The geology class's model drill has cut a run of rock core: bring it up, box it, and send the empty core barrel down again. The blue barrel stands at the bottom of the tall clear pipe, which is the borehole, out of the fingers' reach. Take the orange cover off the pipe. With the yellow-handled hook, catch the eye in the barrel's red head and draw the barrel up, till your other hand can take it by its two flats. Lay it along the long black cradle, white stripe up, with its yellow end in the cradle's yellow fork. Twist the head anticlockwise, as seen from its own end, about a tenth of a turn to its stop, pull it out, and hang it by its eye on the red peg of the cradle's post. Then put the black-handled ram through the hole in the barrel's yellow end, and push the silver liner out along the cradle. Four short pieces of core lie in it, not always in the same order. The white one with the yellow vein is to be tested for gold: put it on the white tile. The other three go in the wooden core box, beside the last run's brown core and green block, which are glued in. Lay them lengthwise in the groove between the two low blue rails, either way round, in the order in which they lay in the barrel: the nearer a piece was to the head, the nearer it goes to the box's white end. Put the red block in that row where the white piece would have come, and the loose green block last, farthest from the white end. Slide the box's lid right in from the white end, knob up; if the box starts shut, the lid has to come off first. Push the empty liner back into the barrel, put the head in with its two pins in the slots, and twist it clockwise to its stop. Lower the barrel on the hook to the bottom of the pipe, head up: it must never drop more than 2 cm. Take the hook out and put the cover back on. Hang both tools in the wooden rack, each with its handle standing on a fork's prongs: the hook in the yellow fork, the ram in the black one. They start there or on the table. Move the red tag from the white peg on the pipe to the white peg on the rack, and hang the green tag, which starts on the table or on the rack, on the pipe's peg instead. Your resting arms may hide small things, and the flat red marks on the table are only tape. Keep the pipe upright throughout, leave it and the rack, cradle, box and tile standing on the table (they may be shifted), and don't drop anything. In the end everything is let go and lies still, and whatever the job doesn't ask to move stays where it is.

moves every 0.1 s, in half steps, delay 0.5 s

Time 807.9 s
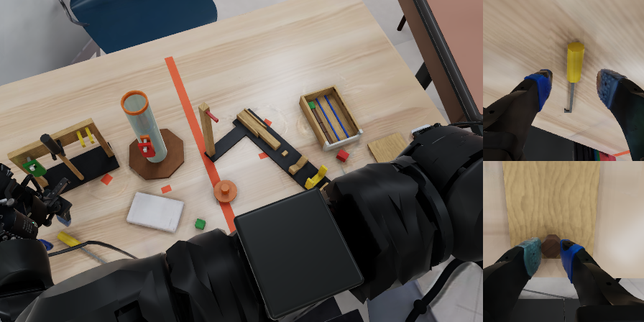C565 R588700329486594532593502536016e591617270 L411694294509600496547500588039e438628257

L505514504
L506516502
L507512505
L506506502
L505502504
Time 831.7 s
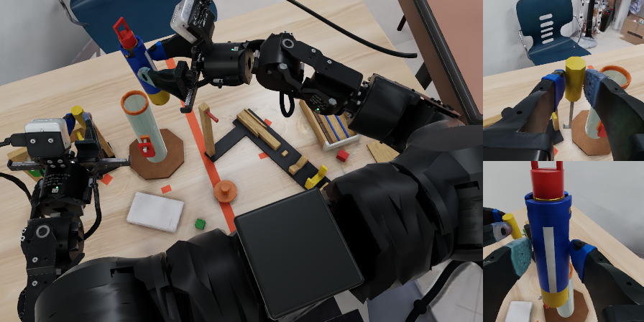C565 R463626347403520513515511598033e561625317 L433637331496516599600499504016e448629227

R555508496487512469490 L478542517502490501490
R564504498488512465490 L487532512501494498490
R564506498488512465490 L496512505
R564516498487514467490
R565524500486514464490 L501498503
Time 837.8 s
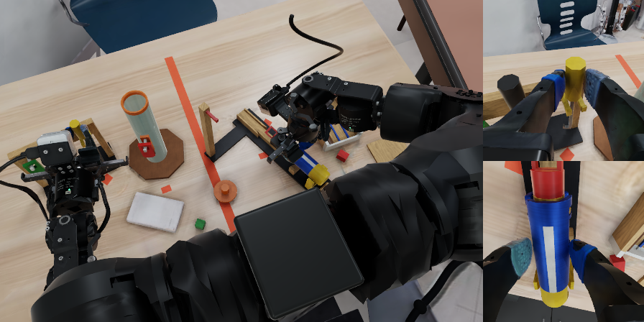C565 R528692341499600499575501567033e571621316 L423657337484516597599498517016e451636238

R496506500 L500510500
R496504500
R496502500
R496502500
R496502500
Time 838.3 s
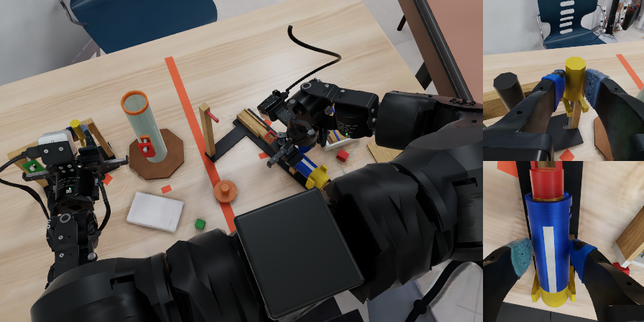C565 R528696341499600499574501567033e570623315 L423659338484516597598497517016e452636239

R496502500
R496502500
R497502501
L500500500500500500504
hold
L500500500500500500490
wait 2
R497502501500500500514 L500500500500500500514
L500500500500500500508
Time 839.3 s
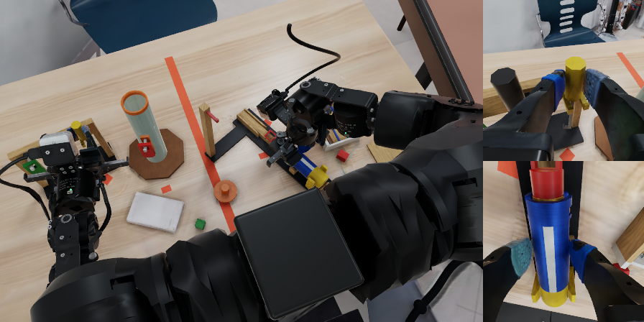C565 R528696341499600499574501567033e569623315 L423660338484517597599497517016e452636239

hold
R499500497499500502490
R499500497499500502488
R501500498498500499493
hold
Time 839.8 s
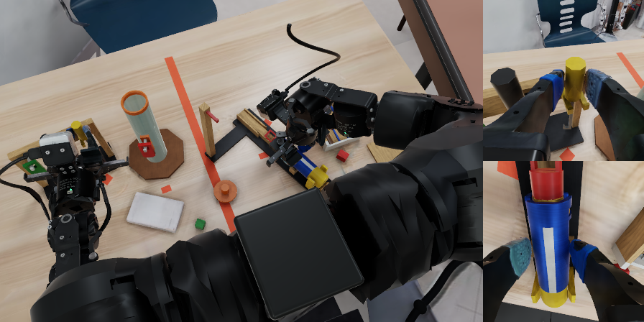C565 R528696341499600499574501567039e569623315 L423660338484517597599497517021e452636239

hold
hold
hold
R500500500500500500512 L501500498500500500508
R500500500500500500512 L501500498500500500508
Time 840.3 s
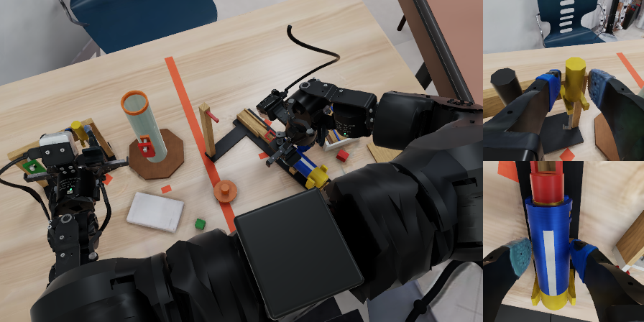C565 R527696342499600500574501567034e569623315 L423660338484517597599497517024e452636239

R500500500500500500507
hold
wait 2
R500480504 L496498477
R499460508 L494494457
R491448516509500499500 L499504437501496503500
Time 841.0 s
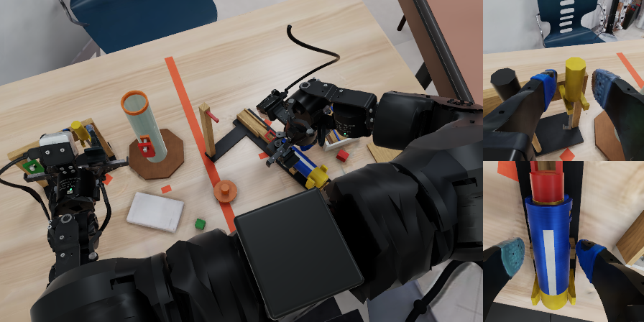C565 R528696342499600500574501567046e569623315 L423660338484517597599497517031e452636238

R486448518517500496500 L506512431503492503500
R487464510512498496500 L510518448500492500500
R479476509516496493500 L503528456504486501500
R476484512520498489500 L500536457511480504500
R465486507516496493500 L500550457504482500500
R474500511517496494500 L487544480504482500500
R481510516518498492500 L474532500507482503500
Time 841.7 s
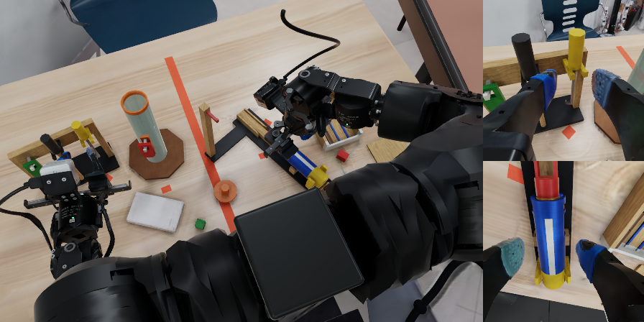C565 R526687344501600504574497567046e570621316 L424662326481516597598498519031e454634230

R480514511514498493500 L473528508506484502500
R487510512511498494500e478520489 L480520507504488501500
R493508508510500496500e486522486 L484516507504490501500
R494510498 L486512507504492501500
R494510498503500497500 L488510508502494501500
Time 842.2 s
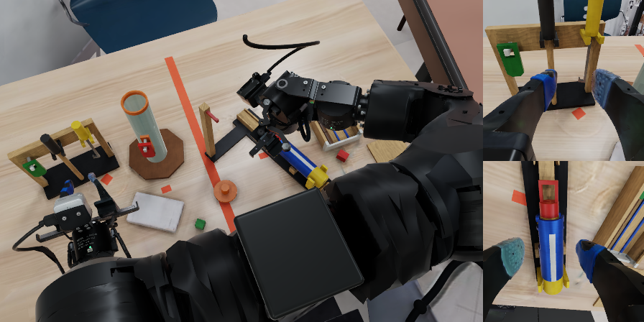C565 R521684347508598520572481567046e565621318 L423669317466507594594498534031e461636229

R493506506505500498500 L488510508502494501500
R494508504505500498500 L486508507
R495508502505500498500e491516485 L487508506502496501500
R495506502505500498500e492518484 L489506506502496501500
R497506497 L494506504
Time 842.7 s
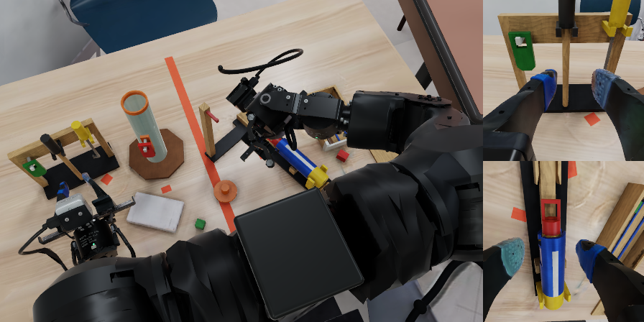C565 R518685349512595529570472566046e560625317 L418674318458503591591498542031e462639236

hold
hold
hold
hold
R498512499 L493500517501498498500
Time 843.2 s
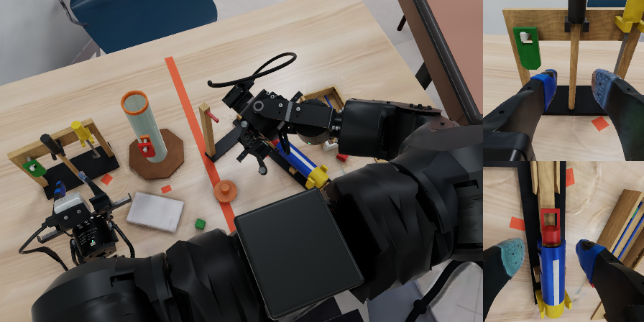C565 R516687350513594533570468564046e558627315 L416675320455502589589498545031e462640240

R500522500499498502500 L488500530501496498500
R503518499 L490498524
R505514504 L492502520
R501514507 L492504520
R502514505 L491502522
R502512501 L493500519498498499500
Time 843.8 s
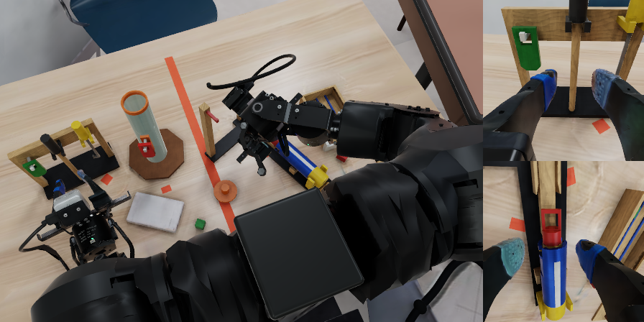C565 R516688350513593533569467564046e557628315 L415676321454501589589498546031e462640242

R502510501 L497502514
R499510502 L497502512
R499510502 L495502513
R499510502e496510490 L493500512
R499508502e496510490 L496500511
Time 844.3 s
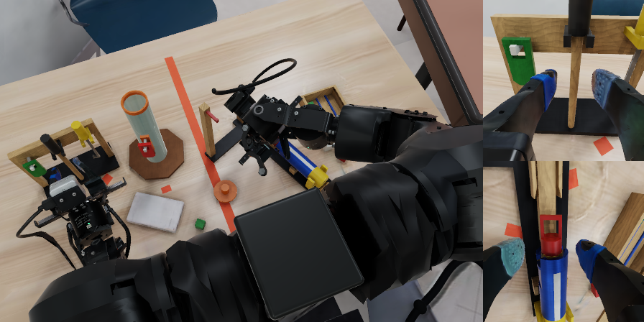C565 R517692351513594533569467565046e557629314 L412675327452501588588497548031e460641248

R500504500 L500502506
L501502503
R499500502500500500460 L502502501500502500469
R499500502500500500460 L502502501500502500469
R500500500500500500469 L502502501497500501483
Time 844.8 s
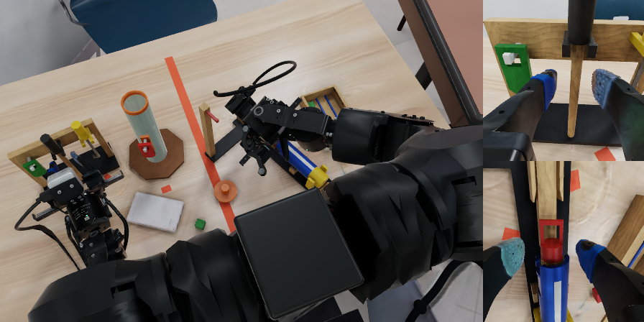C565 R517694352513594532569468565046e556630313 L411675329451502587587497549031e460641251

R500498500500500500481 L502502501497500501493
R500498500500500500481 L502502501498502499493
R499500502500500500481 L502502501500502500493
hold
hold
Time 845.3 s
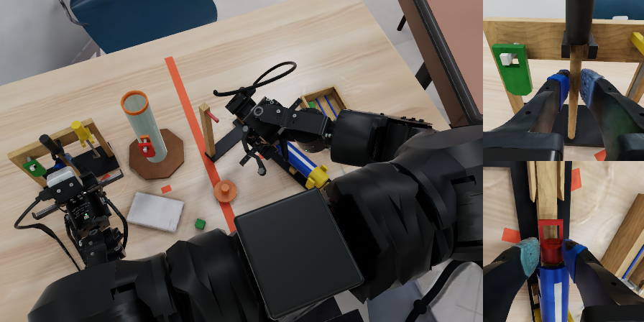C565 R517695352513594532569468565020e556630312 L411676330452502588588497548008e460641252

hold
hold
R500498500495500507490
R502498501488500513490
R502498501484502519490
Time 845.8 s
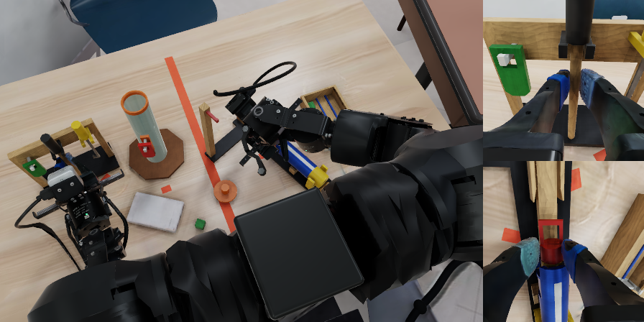C565 R517695352513594532569468565020e556630312 L411676330452502588588497548008e459641252

R502498501481502525490
R504498501479502526490
R506500502478502523490
R505498504478502523490
R502498505477502525490
R501498503478500523490
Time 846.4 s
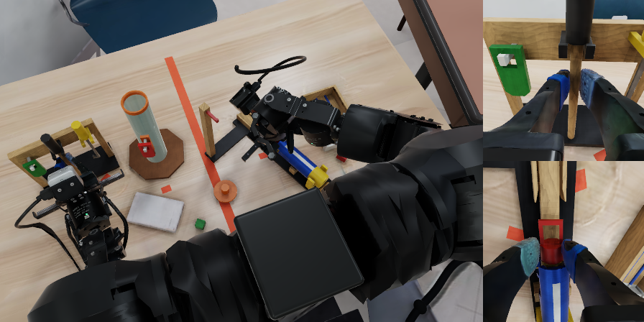C565 R517695352503597523572482567020e558630313 L411676330452502588588497548008e459641252

R503498503478502523490
R501496503478502523490
R500496500476502523490
R499498502481502520490
R499498502485502516490
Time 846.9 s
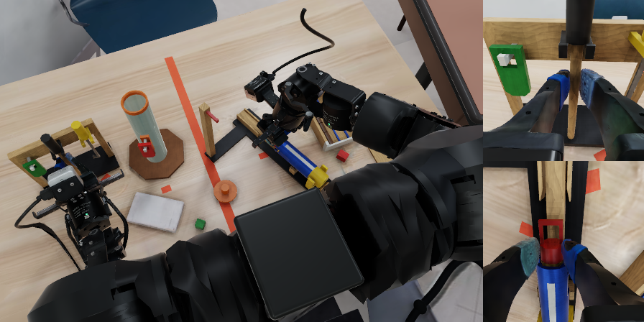C565 R517695351483598504572510568020e562628313 L411676330452502588588497548008e459641252

R499500504493502508490
R497500507
R493498508504500495490
R490496509511500489490
R487496510511500489490
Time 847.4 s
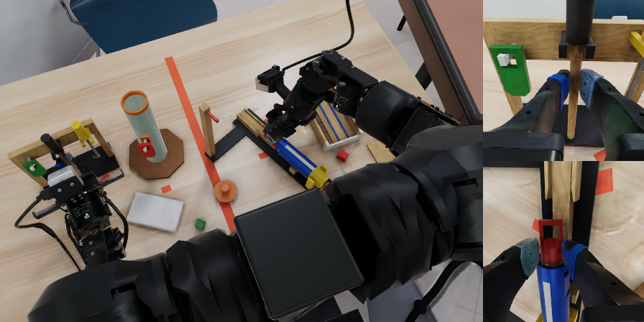C565 R517696351462591484567539563020e561627315 L411676330452502588588497548008e459641252

R486496507509498493490
R487496510507500494490
R486496514
R486498514
R494500510
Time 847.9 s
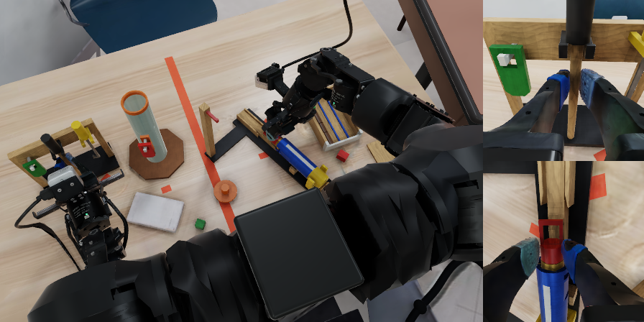C565 R517696353465592486569536563020e559627316 L411676330452502588588497548008e459641252

R500500504
hold
hold
hold
R503484508507500499490
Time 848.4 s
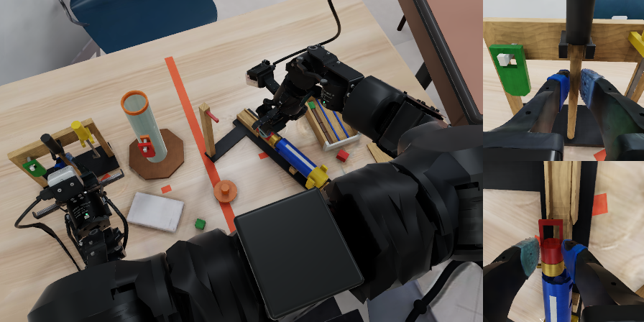C565 R513695355467594489570532564020e557626317 L411676330452502588588497548008e459641252

R506468511513500494490
R503448499523502496490
R497434486530504501490
R491448468530502512490
R487462469532500523490
R492476462531502525490
R493476463530504523490
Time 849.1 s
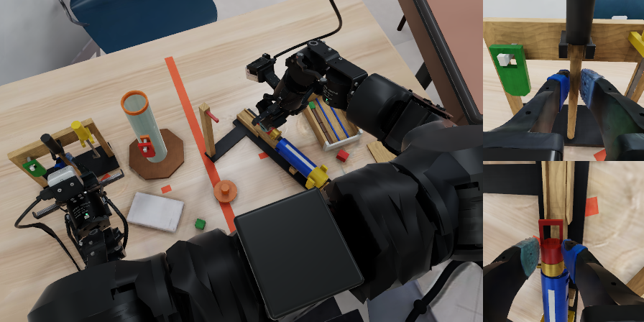C565 R514691357469595496571526566020e560626316 L411676330452502588588497548008e459641252

R493476463530504523490
R493474465529504525490
R495476465527504524490
R493476469530504523490
R489478474530504523490e516502450
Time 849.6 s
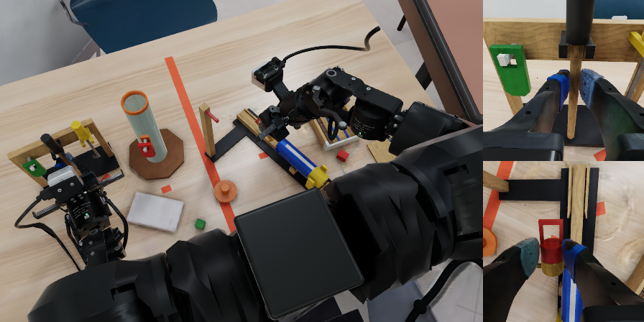C565 R512680350456587523570517569020e575626305 L411676330452502588588497548008e459641252

R487478473527504524490e509506452
R483478478526506526490
R484482481529506525490
R483482484530504523490
R483488483526504521490
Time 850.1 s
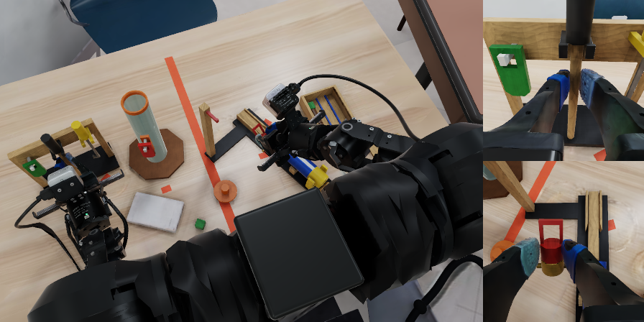C565 R510674342440566546569513571020e584624294 L411676330452502588588497548008e459641252

R480482490528506522490
R480482492528506522490
R479480494529504525490
R478480495530504523490
R476482495528506522490
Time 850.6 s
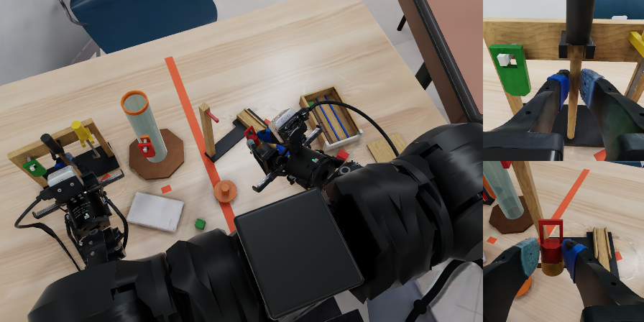C565 R505667338430535562569509572020e583627284 L411676330452502588588497548008e459641252

R474478496530506523490
R480488501518502514490
R486498507509502506490
R489496511507502503490
R488494508505500504490
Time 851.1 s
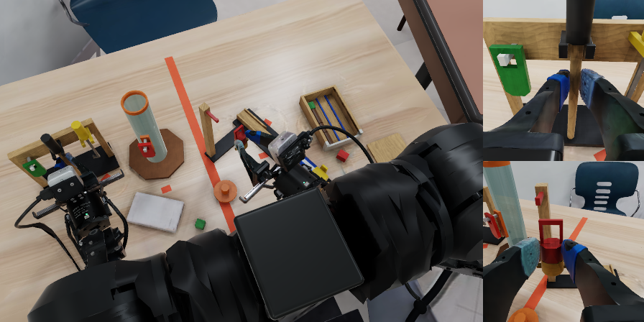C565 R499662336429502570570505571020e576633279 L411676330452502588588497548008e459641252

R489496506505500504490
R493496501
hold
hold
hold
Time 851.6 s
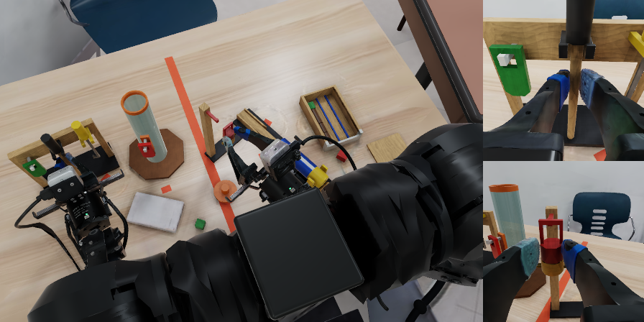C565 R495660336431487571572503570020e569637278 L411676330452502588588497548008e459641252

R494498504501498498490
R490496509499498497490
R485498516
R483498515
R484500513
R487502510
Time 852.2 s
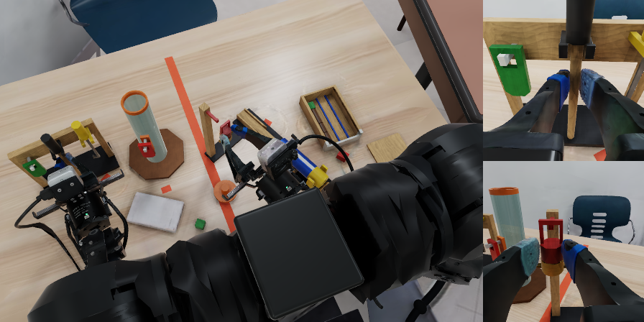C565 R494659337431484571572503570020e567638279 L411676330452502588588497548008e459641252

R489502511
R490500509
R494504504
R497508501
R500508500
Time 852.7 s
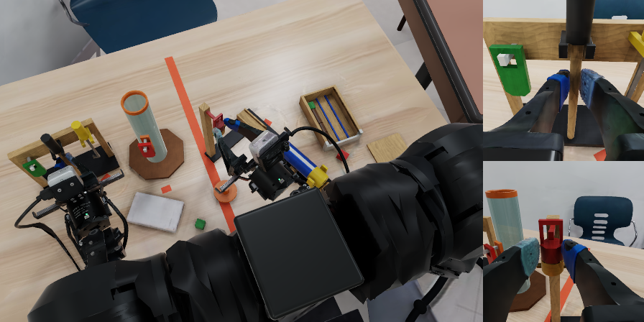C565 R490659340431485571571503570020e565638281 L411676330452502588588497548008e459641252

R499508502
R499504502
hold
hold
hold
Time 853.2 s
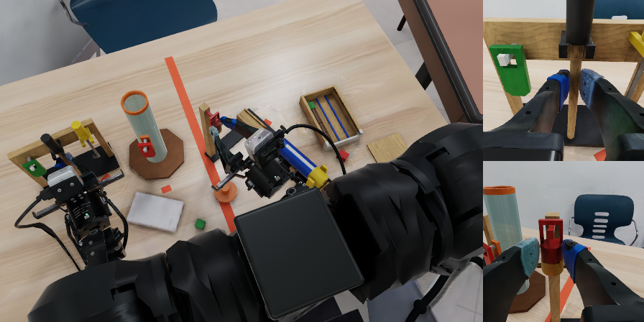C565 R489660342431486571571503570020e563639282 L411676330452502588588497548008e459641252

L494494493
L487490488
R500498500500500500514 L487486488
R500498500500500500510 L490482494
R500500500501500498518 L500482483
R500502500501500498511 L509488467
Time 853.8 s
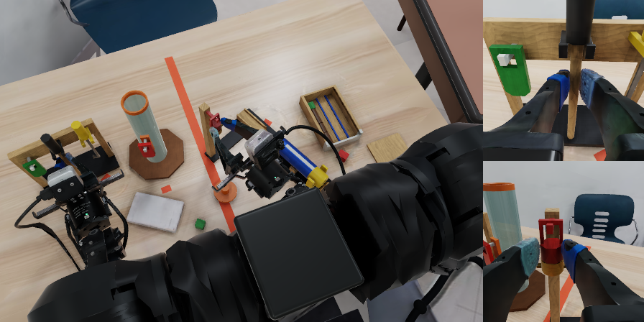C565 R489661342430486570571502571020e563639282 L411676330452502588588497548008e459640251

R521504485500500500506 L521492448
R542508472 L530488441500498504493
R543516457489494489500 L545486458498508516493
R534516453480488481500 L557486477496518526493
R518502462476484480500 L557484493494520530493
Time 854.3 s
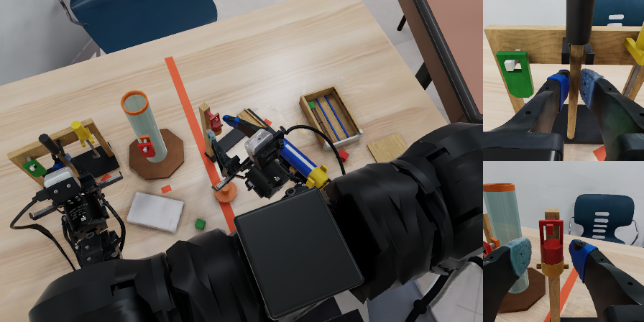C565 R489661342430485570571503571037e564639282 L412674328454503589589497546008e459640247

R506498468474484479500 L555484496494520532493
R503492475474484479500 L553484496496520531493
R503494477474484479500 L553484496496522531493
R504492480476482480500 L552488495494522530493
R504490484474482479500 L552490495494520530493
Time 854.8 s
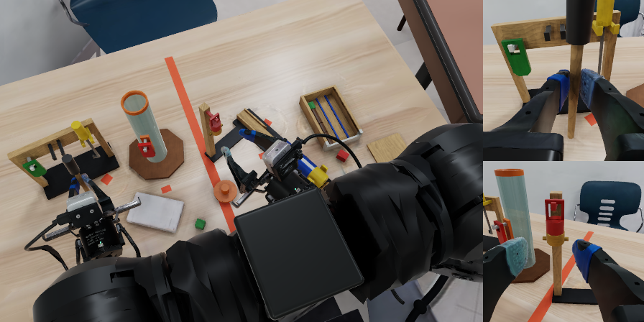C565 R496663334426497567567503574040e573635280 L423672319461501592591510539008e462639235

R504492484475484477500 L552492495494520530493
R503488486479484478500e515482517 L554492494494522530493
R503492482478484480500 L552494495494522530493
R506492485476484480500 L553496496495522528493
R507492483477484478500 L552498495495520528493
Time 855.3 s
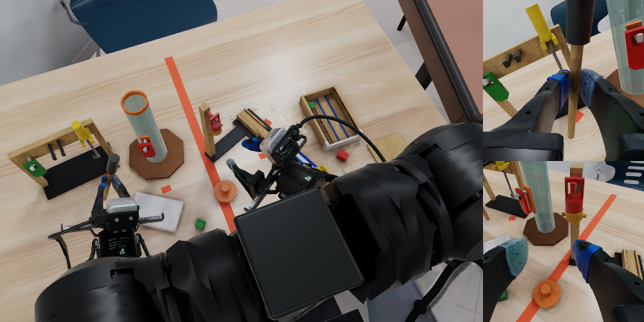C565 R497663328420529552557510582040e583627283 L437668319479499598591538519008e461637230

R505490487479484478500 L552500493494520530493
R504494484479484478500 L554504494494522530493e504496491
R505494487479484478500 L553504496495522528493e507498492
R504494484477484478500 L549506496494518526493
R503492488478484480500 L548502500497518525493
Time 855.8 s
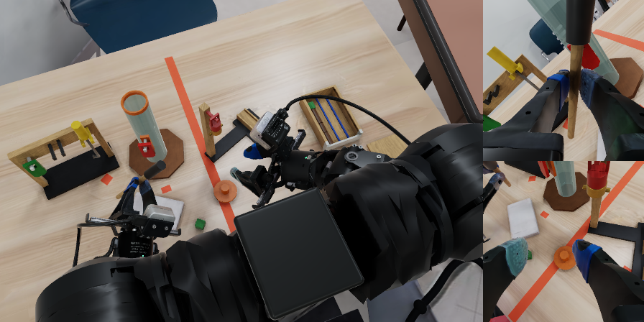C565 R498663323422556530547520586040e587623289 L452667319499504600579562499008e458635228

R499492493487490488500 L535500499498514514493
R501498496491494490500 L526500500497512512493
R504504491487492488500 L526502500498512516493
R503502493489494489500 L526498500499510513493
R504502495491494490500 L521498502500508511493
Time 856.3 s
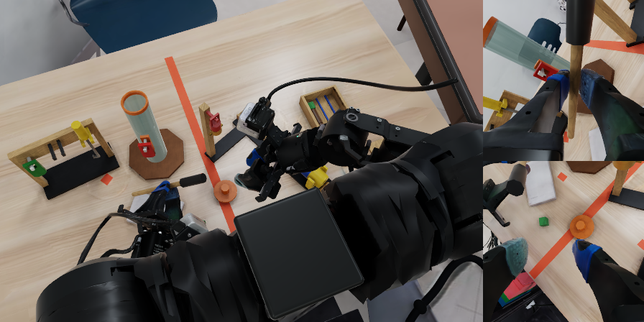C565 R500662318434575504540531586040e584623297 L466669319515513598557580481008e457634226

R502502494491496494500 L514496502501506507493
R501502496493498495500 L513496501500506504493
R502502494494496493500 L513496501500506506493
R502500494494496493500 L514496502501508509493
R502500494492496493500 L514498502501508509493
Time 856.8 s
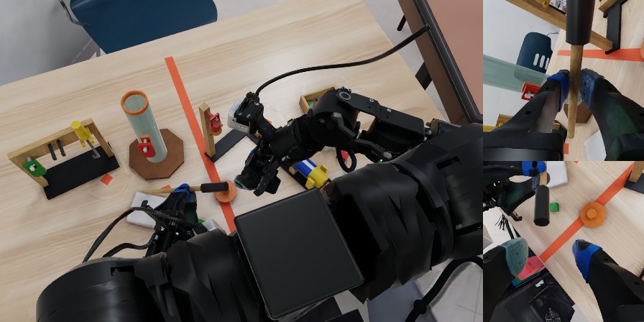C565 R500662316441580491536536586040e580625301 L474671319522520595544585472008e457633226

R501502496493496495500 L510496502502506505493
L506494502
L501494503
L501494503
L501496503
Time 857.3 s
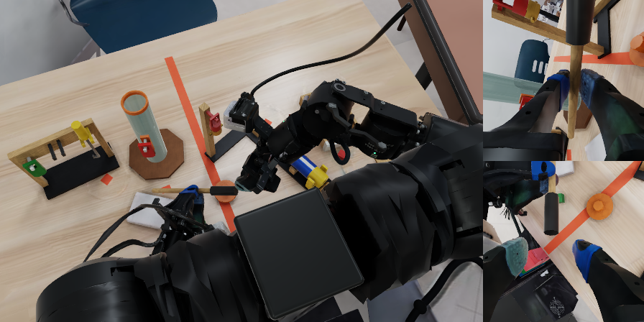C565 R500662315445582484535540585040e578625303 L478672318526523594537587468008e457633226

L501496503
L500496500
hold
hold
hold
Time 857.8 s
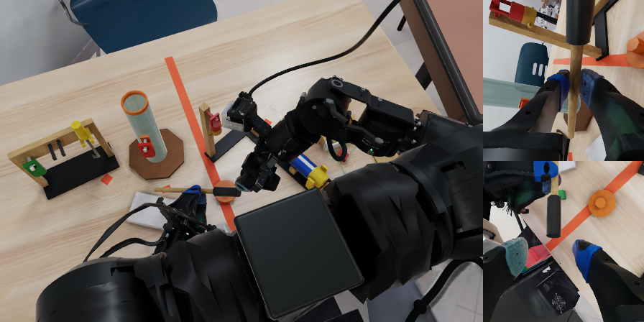C565 R500662315447583482535541584040e577626304 L479672318527524593535588468008e456633226

hold
R491514496
R483526493503500499500
R487520495
R489518496
R487520499
R489520496
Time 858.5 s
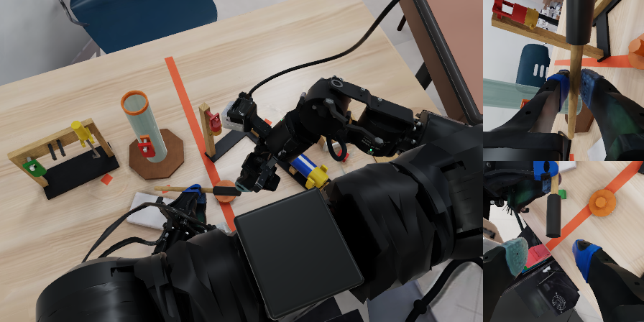C565 R500663315447583482535541584040e577626304 L479671319528523593535588468008e456633227

R491516496
R495514496
R493512497
R494514498
R493514497
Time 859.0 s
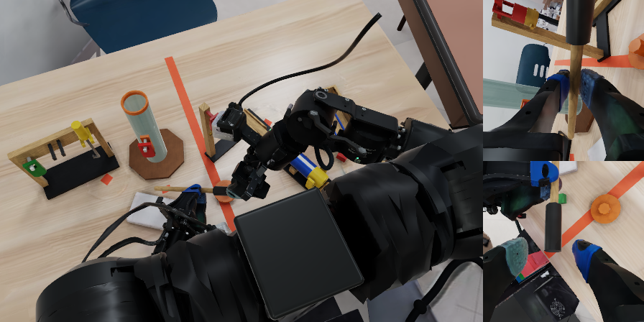C565 R496667314447583482535540585040e574628304 L479671318528523593535588468008e456633227

R494512498
R497506497
hold
R500500500502500501461
R500500500502500501461
